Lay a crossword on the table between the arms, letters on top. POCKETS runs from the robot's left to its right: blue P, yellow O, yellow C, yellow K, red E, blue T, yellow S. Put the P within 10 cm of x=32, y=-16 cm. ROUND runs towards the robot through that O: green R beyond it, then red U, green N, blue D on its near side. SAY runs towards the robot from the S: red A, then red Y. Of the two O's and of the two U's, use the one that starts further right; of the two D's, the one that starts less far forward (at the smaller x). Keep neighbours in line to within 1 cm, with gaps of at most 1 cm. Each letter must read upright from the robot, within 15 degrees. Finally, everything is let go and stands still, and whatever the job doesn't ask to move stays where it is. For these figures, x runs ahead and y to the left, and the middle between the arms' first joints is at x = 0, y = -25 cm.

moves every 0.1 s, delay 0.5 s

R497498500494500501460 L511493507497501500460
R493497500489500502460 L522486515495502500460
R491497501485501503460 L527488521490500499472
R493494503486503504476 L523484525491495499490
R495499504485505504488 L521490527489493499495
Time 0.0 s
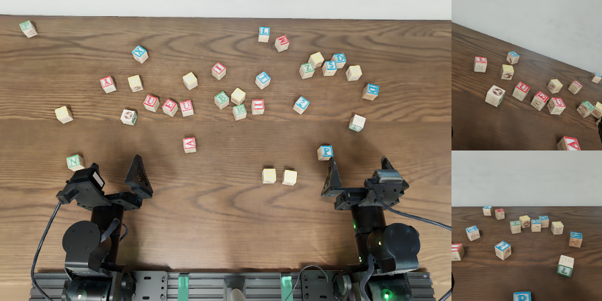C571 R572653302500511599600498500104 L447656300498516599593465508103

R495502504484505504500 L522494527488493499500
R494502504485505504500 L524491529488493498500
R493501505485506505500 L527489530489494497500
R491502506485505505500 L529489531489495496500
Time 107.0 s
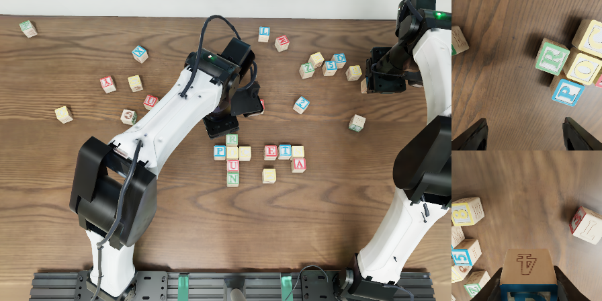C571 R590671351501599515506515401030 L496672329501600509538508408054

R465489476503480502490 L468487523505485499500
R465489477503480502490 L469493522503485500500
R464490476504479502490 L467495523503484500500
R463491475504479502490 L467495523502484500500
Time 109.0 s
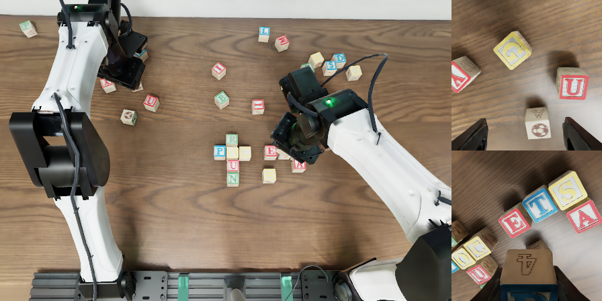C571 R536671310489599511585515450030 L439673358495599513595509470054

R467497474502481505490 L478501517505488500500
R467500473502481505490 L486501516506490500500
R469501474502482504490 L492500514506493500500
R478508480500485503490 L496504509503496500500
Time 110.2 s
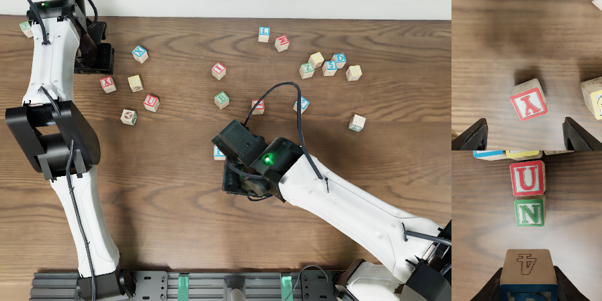C571 R511677292481598508598519494030 L422679368493598517600507501054

R499511496499496500490 L501504499501462492500
R500510496499497500490 L501501500502465493500
R500507496498497500490 L501499500502476495500
R499504496498497500490 L501499500501487497500
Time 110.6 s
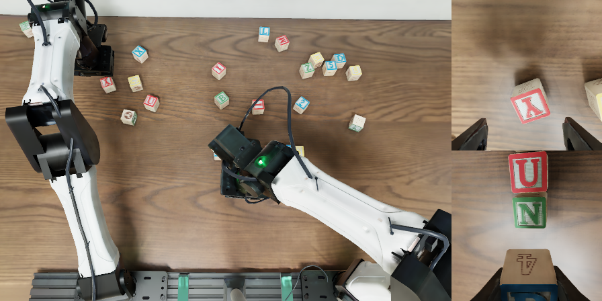C571 R510680291482598507598518497030 L421681367493598516600507504054

R499503497499497500490 L501498500501494498500
R499502497 L501497501501497499500
R499501497 L501497501
R499501497 L501497501
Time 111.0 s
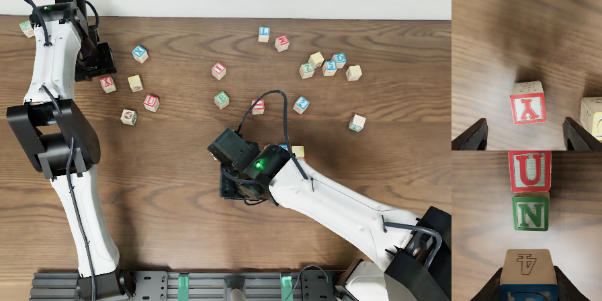C571 R510682291482598507598518498030 L421683367493599514593501536054

R499501498 L500497501
R500501498 L500497501
R500501498 L501497501
R499501498 L500497501
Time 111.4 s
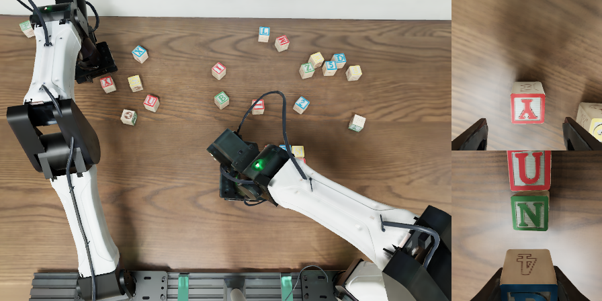C571 R510683290483598506598517498030 L421683367494599514591500540054

R500501498 L500497501
R500501498 L501497501
R500501498 L501497501
R500501498 L500497501
R500501498 L500497501
R499501498 L501497501
R500501498 L501497501
R500501498 L500497501
R500501498 L501497501
L500497501
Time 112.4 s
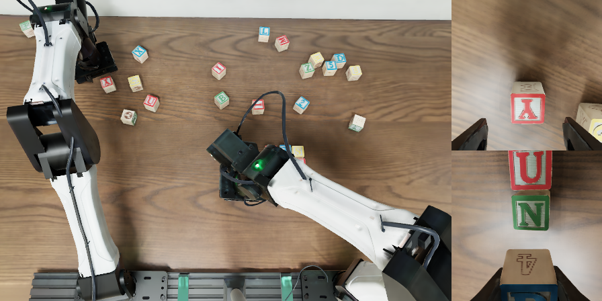C571 R510683290483598506598517499030 L421683367494599514591500541054

L500497501
L501497501
L500497501
L500497501
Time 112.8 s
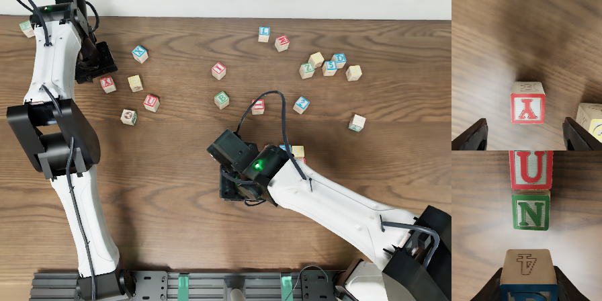C571 R510683290483598506599517500030 L421683367494599514591500541054

L500497501
R498511499497500500490 L501500501
R496521499495500498490 L502503500
R496527500495500497490 L502506500500500499500
R496526502496500498490 L503505499
R496518502498500499490 L503504501500501498500
R499513500 L503506500
R501509499498500498490 L503508500
R501507499498500498490 L503510499
R501507499498500498490 L503516498
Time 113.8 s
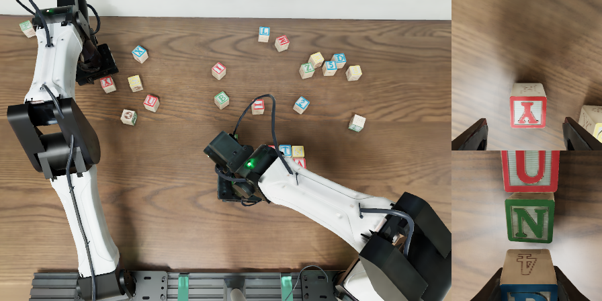C571 R509690290485599502599515500030 L421685367494599514591500541054

R501506499 L502520499
R501507499498500498490 L502517499
R502508499498500498490 L502512499
R500503500499500499514 L502507500500501499473
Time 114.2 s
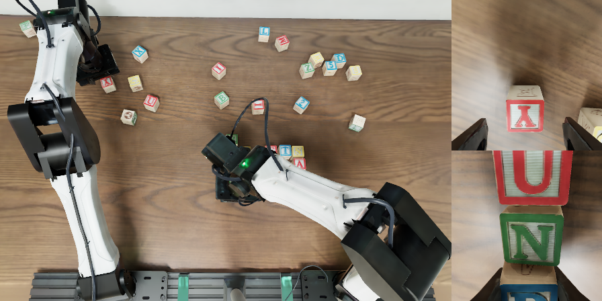C571 R509694290486599500599514500030 L422687367495599514591499541054

R499498501500500500511 L502505499500501499473
R499498502500500501521 L502504499500501499474
R498497502500500501513 L502503499500501499484
R499497502500500501507 L502503499499501499485
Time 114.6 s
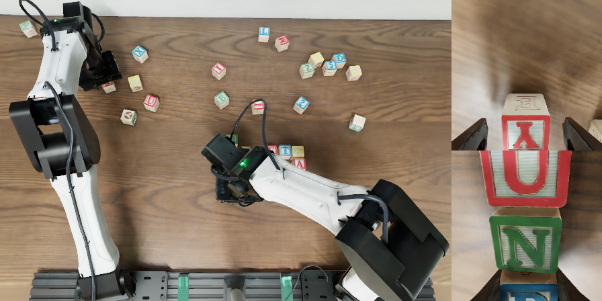C571 R509695290487599499599513500030 L422692367495599514591499541054

R499497502 L502503499499501499485
R499497502 L502503499
R499497502 L502503499
R499481504504501503500 L500481500502501501490
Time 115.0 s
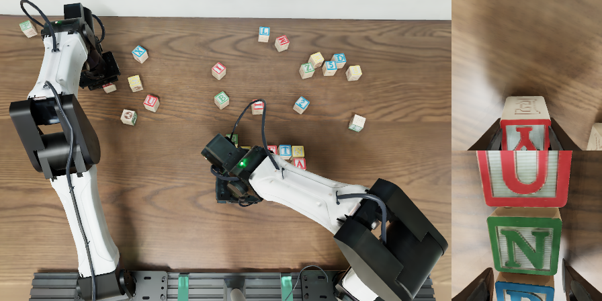C571 R509695290487599499599513500053 L422692367495599514591499541030

R499466505507501505500 L499459501505500502490
R494452510510501508500 L504439505509498502490
R489445514511501510500 L508420513514495503490
R490461513509501507500 L507425519515496504490
R497464516506502504500 L509431511513489502490
R506464517503504500500 L514442499508483500490
R510462519503503498500 L519456487504477498490
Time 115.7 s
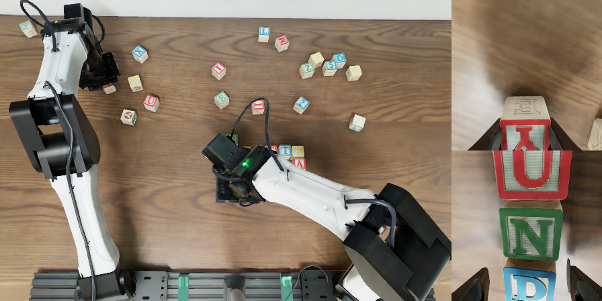C571 R508689290483599502599517501054 L422691364496599510591500541030

R513462523504502499500 L521462482504474498490
R517474523502500497500 L524466477504473499490
R522485523500500494500 L525471476504472499490
R523490523501499494500 L525477479505471499490
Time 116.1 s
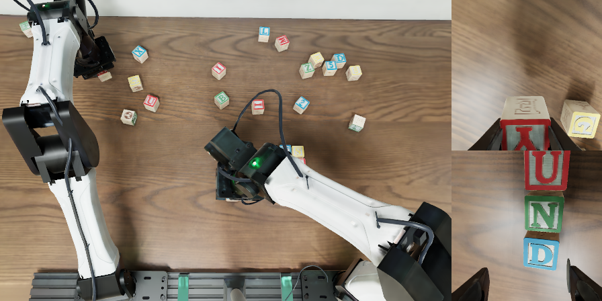C571 R509681290483599502599517501054 L424677366495599515586497550030

R524494523501499494500 L525481481506471499490
R526495523501498494500 L524483479506470499490
R526495524501498494500 L524483477505470499490
R525499524501498494500 L524483477505470499490
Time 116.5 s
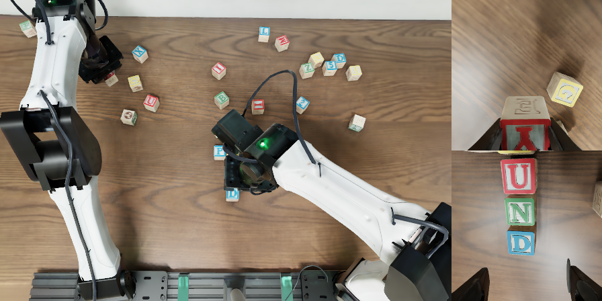C571 R515674294487599499599513498054 L432672359494599512571496570030

R525502523501498494500 L524484478506470499490
R521505520501498494500 L524486478506470499490
R517506517501498494500 L524487477505470500490
R514509511501499495500 L525490478506470500490
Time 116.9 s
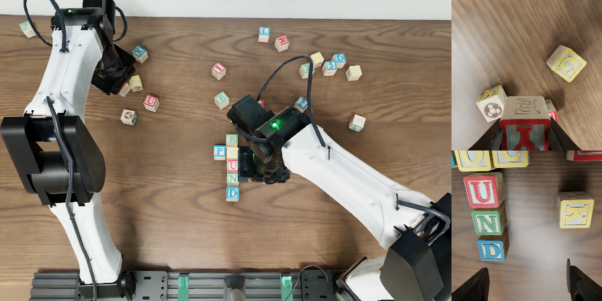C571 R524675298494600495600506499054 L440672351492599510548495587030

R513512506500500496500 L526493479507471501490
R511509503500501496500 L517492486506478501490
R510508502500501497500 L510497490506479501490
R507506504501501497500 L505501494506480501490
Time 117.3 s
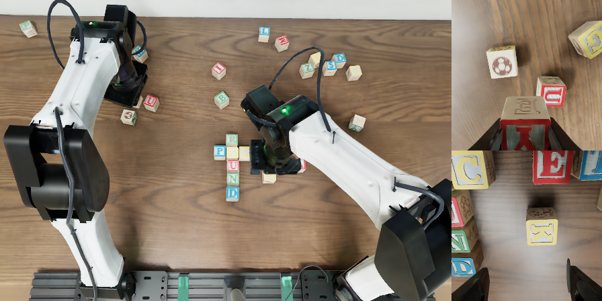C571 R530678301499600493600501500054 L449672343491599507522495597030

R507504504501501498500 L502500494504484501490
R505504503 L499499496503490501490
R504505502501500497500 L498499499503494501490
R503505502 L496501499501497502490
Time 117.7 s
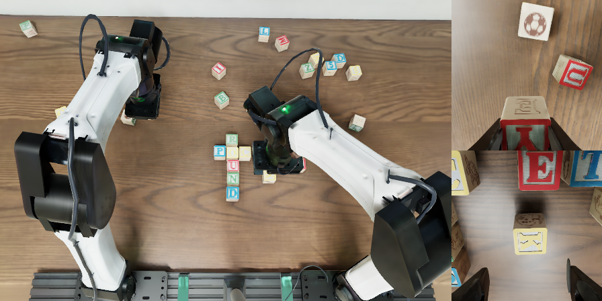C571 R532681302501600491600499501054 L456674338490599507499493600030

R503504501500500497500 L497501499
R503504501 L497503500500499502490
R503504500 L496505499
R502504500501499497500 L495507499499499501490
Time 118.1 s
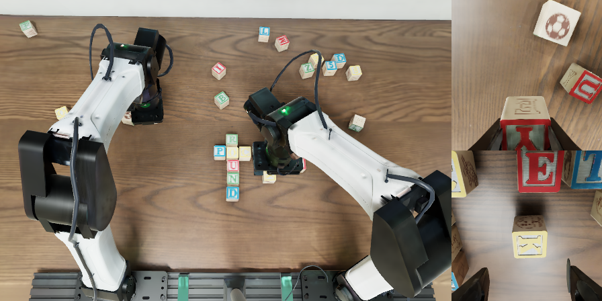C571 R532682302501600492600499502054 L456678336489599506485493599030

R501504500 L494509498
R501503501 L495508498
R502502501 L497505498
R503502501 L498503498
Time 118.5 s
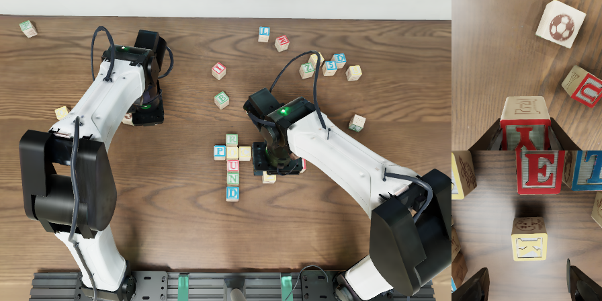C571 R532683302501600492600499502054 L456679336489599506483492598030

R503502501 L498502499
R503502501 L499502499
R503502502 L499501499
R503502502 L498501499
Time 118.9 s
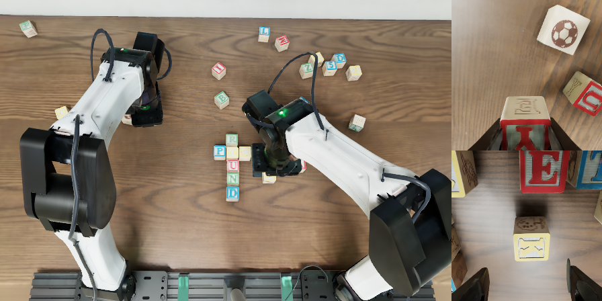C571 R532683301502600492600499502054 L455681336489599505482493598030

R502502502 L498501499
R502502501 L498501499
R502501501 L499501499
R502501501 L499501499
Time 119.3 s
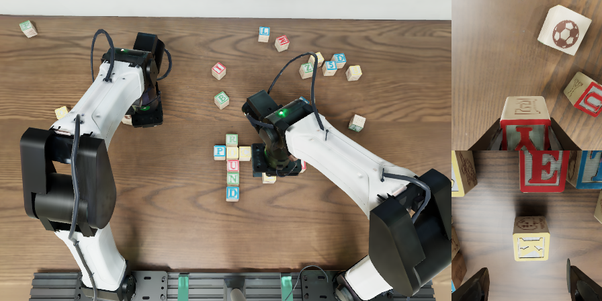C571 R532683301502600492600498503054 L455681336489599505482493598030

R502501501 L498501499
R502501501 L499501499
R502501501 L499501499
L498501499
L498501499
L499501499
L499501499
L499501499
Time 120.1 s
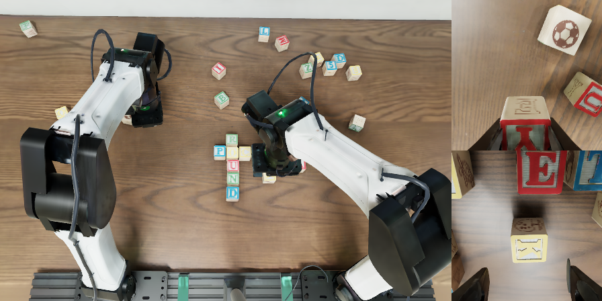C571 R532683302503600492600497503054 L455681336489599505482493598030

L499501499
L499501499
L499501499
L499501499
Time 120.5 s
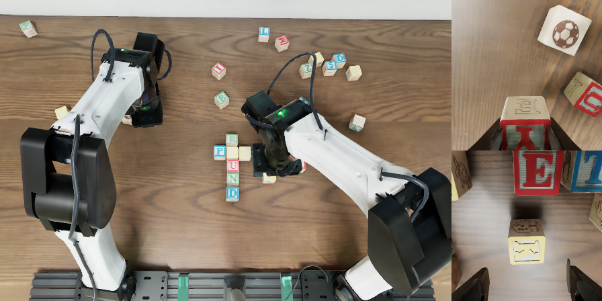C571 R532684302504600493600496503054 L455681336489599505482493598030

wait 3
R499503500 L498509501498500502490
R499505500 L497518501496500503490
R500508499500500501500 L497523502495500503490
R501508499 L498520502496500502490
R501508498500501501500 L500512504
R500508499 L500507505
R500508498501501501500 L500505503500500500490
R500508499 L500505500
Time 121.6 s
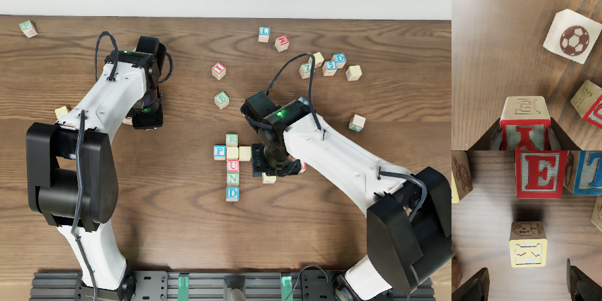C571 R532685302504600493600497503054 L454687335486599500482498598030

R500512498502501502500 L500506499498500500490
R500517499503501503500 L500507499498500500490
R501515497 L500508498497500501490
R501510497501500502500 L500508498
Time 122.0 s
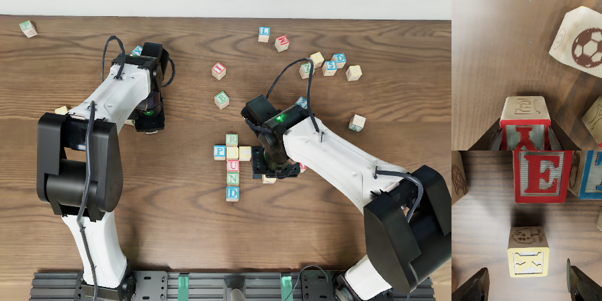C571 R532688302503600494600497503054 L454691335486599498482499598030

R500504499501500502473 L500503500499500500514
R500501499500500501473 L501497502501500500512
R499499500500500501475 L501497502501500500522
R499498501500500501484 L501495502501500500513
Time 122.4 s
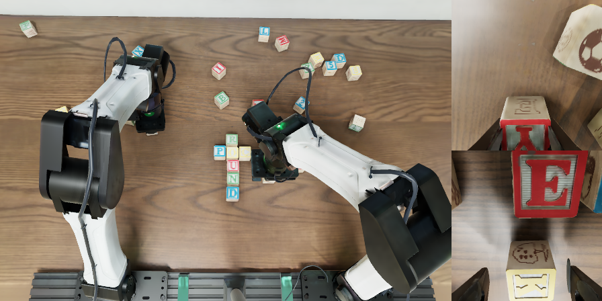C571 R532693301501600497600499502054 L454692335485599497482501598030

R499498501500500501485 L501495502501500500507
R499498501500500501485 L501495502
R499498501 L501495503
R499498501 L501495503
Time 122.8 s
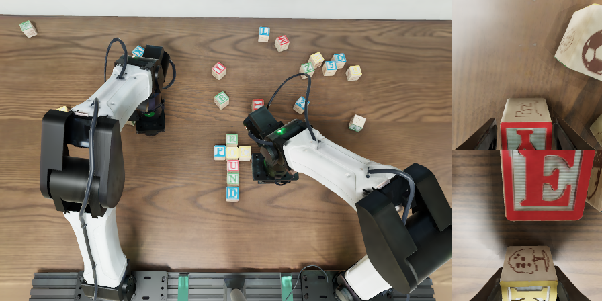C571 R533695301501600498600499502030 L453693335485599496482501598047

R498476502505500504490 L502473504506500498500
R498454502510500507490 L503451505511500497500
R494444510514494508490 L504442510513505496500
R490445516514487508490 L505441516513510495500
R494462517509482504490 L505460513507516495500
R498471517507479501490 L504474510502521495500
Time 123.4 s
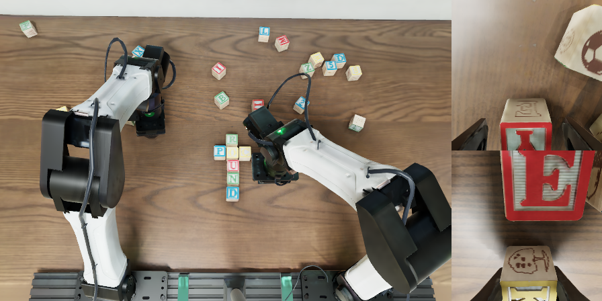C571 R533694301501600498600499502030 L453693335485599496482501598054

R499481514504476500490 L504487505497524495500
R499489514502474498490 L504496505495525495500
R497490515502473498490 L505497505495526494500
R496490515503472498490 L505498504495526494500
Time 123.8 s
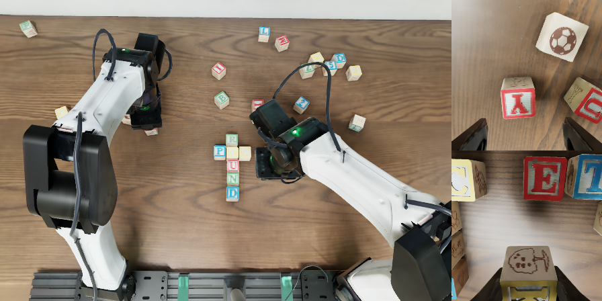C571 R531681303495600507599505510030 L454680337487599505488493599054

R495487516504472499490 L505493505496526493500
R495486518504472499490 L505490507498527493500
R495488519504472499490 L506491507499526493500
R495491519503472499490 L507492506499526493500
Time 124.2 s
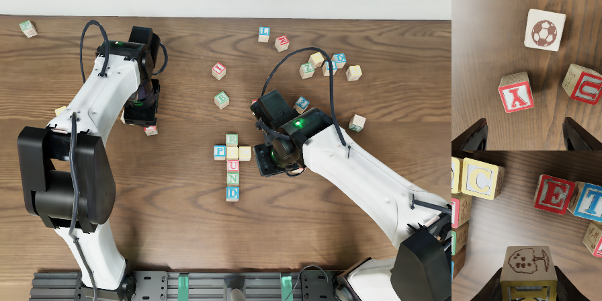C571 R531678305496600506595502532030 L454680337490600501510500600054

R497489515503472499490 L505503502498518494500
R498486512503472499490 L502513499497511495500
R497487513504472499490 L502512498497529496500
R496490517504472499490 L502509497497550496500
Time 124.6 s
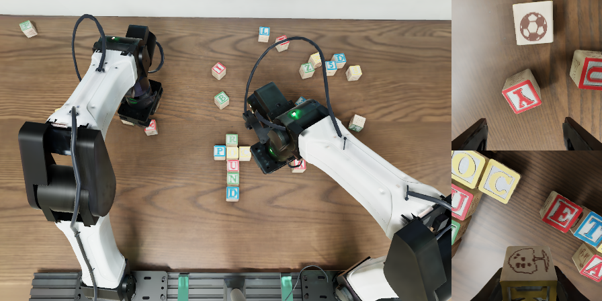C571 R529676309495600507583500556030 L454679336495600497533504594054

R496495518504472498490 L503504499498568496500
R496497518503472498490 L503502500499577495500
R495497519504472499490 L503502500499581495500
R494497522505473499490 L503501500498583495500
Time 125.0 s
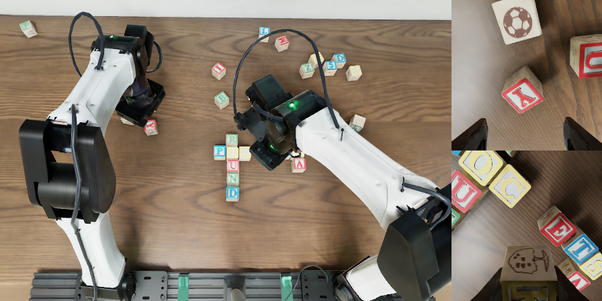C571 R528674311496600507565498576030 L454681336497600494550506587054

R496499519505472500490 L502500500499584495500
R496501518504472500490 L502500501499585496500
R497503516504473500490 L502500501499585496500
R496504514504474500490 L502500501499585496500
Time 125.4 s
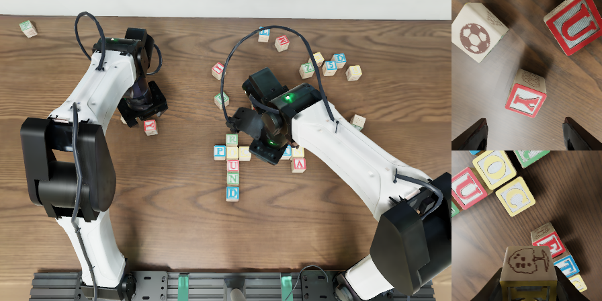C571 R527675315496600507543496590030 L455682335496600494593506536054

R496505508503481500490 L502500501499571496500
R498505502501487500490 L502500501499555496500
R499507498500493500490 L502500501500540497500
R500509496499495499490 L502500502500531497500
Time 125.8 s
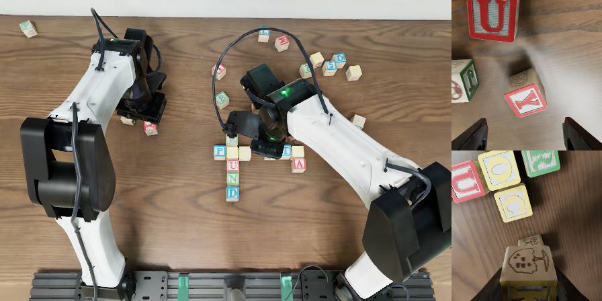C571 R526677318496600507518494598030 L455682335496600495590501457054

R501510494498496499490 L502499501500526497500
R500510494498496499490 L502499502500524497500
R500510493498497498490 L502499502500523497500
R499509494498497499490 L502499502500518497500
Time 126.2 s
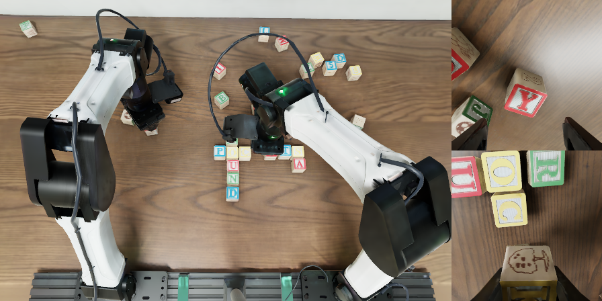C571 R525679320495599509504491600030 L454682334496600496550498413054

R499506496499497499490 L502499502500511497500
R500505498 L502499502500506498500
R500504498 L502499502500503498500
R500504498 L502499502500502498500
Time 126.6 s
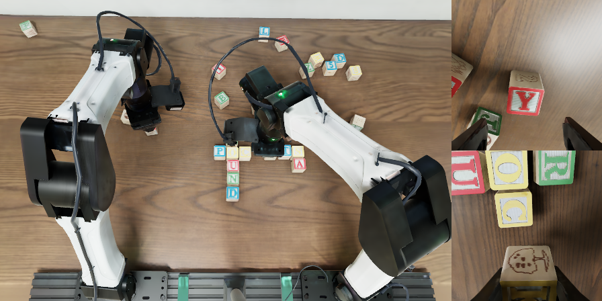C571 R525681319496600507502493600030 L454682334496600496528497404054

R500503498 L502499502500502498500
R500503498 L502499502
R500503498 L502499503
R500503498 L502498502
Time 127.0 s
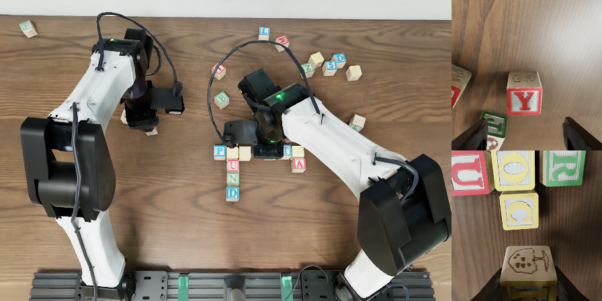C571 R525682318496600507502493600030 L454682334497600496520496402054

R499502498 L502498503
R499502499 L502498503
R499502499 L502498503
R500502499 L502498503
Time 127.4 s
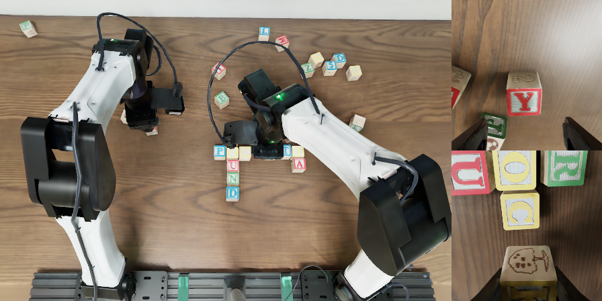C571 R525682318496600507501493600030 L454683334497600496519496402054

L502498503
L502498503
R500502499 L502498503
R500502499 L502498503
L502497503
L502497503
L502497504
L502497504
L502497504
L502497504
L502497504
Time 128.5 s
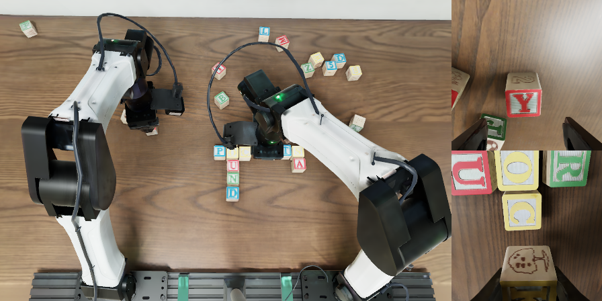C571 R525682318496600507500493600030 L454683334497600495518496402054

L503497504
L503497502
L502498501
L502499501
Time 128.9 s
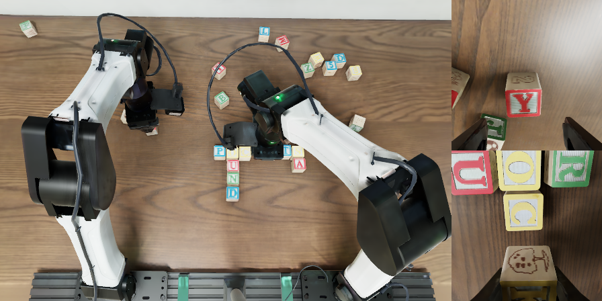C571 R525683318496600506500494600030 L454683334497600495518496402054

L502499501
R501504501500500499490 L502501500
R502507501499501498490 L501503500
R502515501497501497490 L501505498
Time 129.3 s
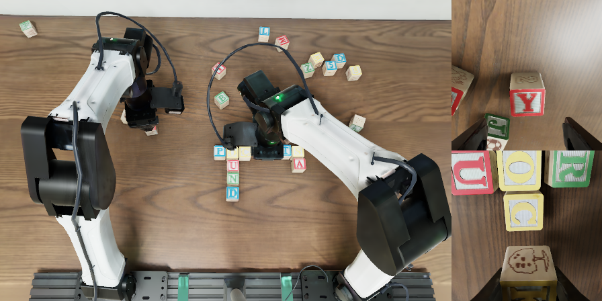C571 R525683318496600506500494600030 L454683335497600496518496402054

R501520500496501497490 L500507498
R500520502497501498490 L500509496
R498517504 L500511494499500500500
R499512503499501499490 L500513492
R500510500 L500513491
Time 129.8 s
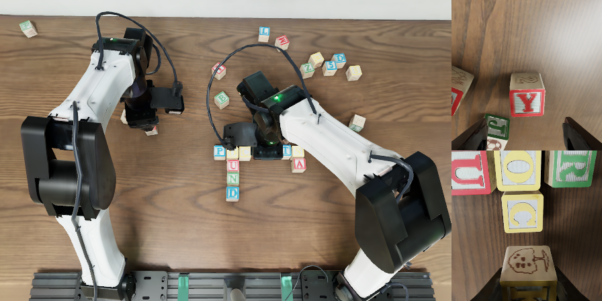C571 R525685318498600505500495600030 L454683335497600496518497402054

R501508499498501499490 L500512491
R501506499 L499512491
R501506499498501499490 L499518492499500501500
R501506499 L500524492500500501500
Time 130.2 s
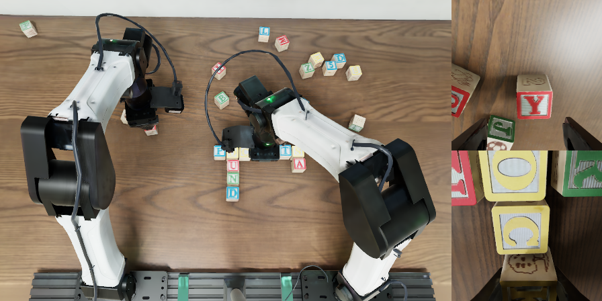C571 R525692318500600502499498600030 L454684336498600498518499402054

R501507498498501499490 L499523490500500501500
R502509498497501498490 L499518490
R501504499499501499514 L499511491498500501473
R500498501500501500511 L499507492498500501473
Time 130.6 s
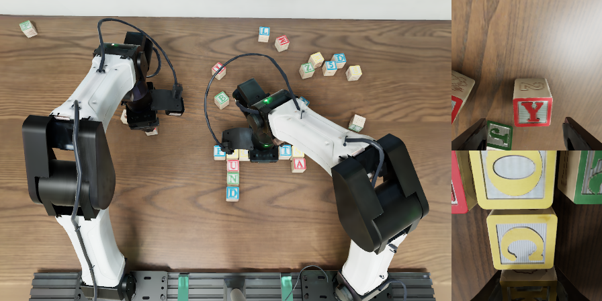C571 R525695318501600500499500600030 L454687336498600499518500402054

R500498501500501500521 L500507492498500501474
R499496502501501501513 L500507492498500501485
R499496502501501501507 L500507492498500501486
R500496502 L500506492498500501486
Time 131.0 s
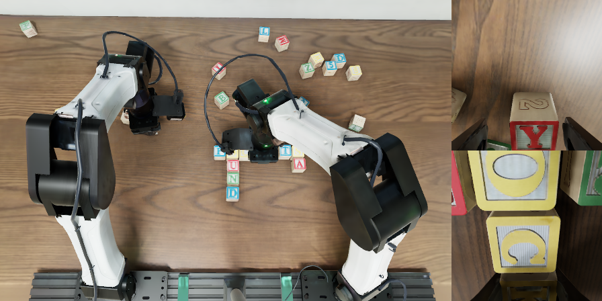C571 R525695318502600500499500600033 L454691335498600501518501402040

R499496502 L500506492
R499496502 L499506492
R498474502505501503500 L499484493502500500490
R497451503509501506500 L500462494506500500490
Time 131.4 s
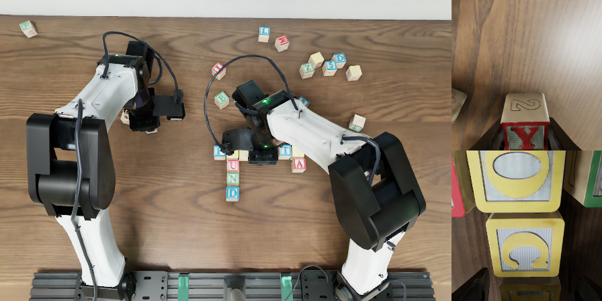C571 R526695318502600499499501600053 L454691335498600501518501402029

R502433510512508508500 L507442498509498499490
R507423516514514509500 L515427506513495498490
R517441512510519507500 L525434506512490497490
R527458507507522505500 L534445500510486496490
R528471501504520503500 L532460494506485496490
R530481495503519502527 L534470492504482496490
R533488492502519501527 L538475491504480495490
